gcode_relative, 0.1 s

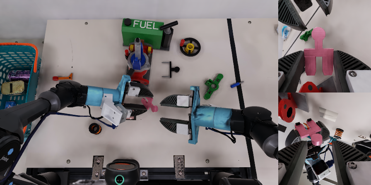R 219 -89 113, 21 84 -51, -93 2 -36, 39. L 260 -34 83, 0 -91 -42, -63 33 -70, 47. Camera 106 -15 709, 28 1 -96, 0 -100 -1

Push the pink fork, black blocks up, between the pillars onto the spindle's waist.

T1 G91 G1 X0.8 Y3.8 Z-1.6 A0.0 B0.0 C0.0 S38.4
T2 G91 G1 X0.0 Y0.0 Z0.0 A0.0 B0.0 C0.0 S2.7
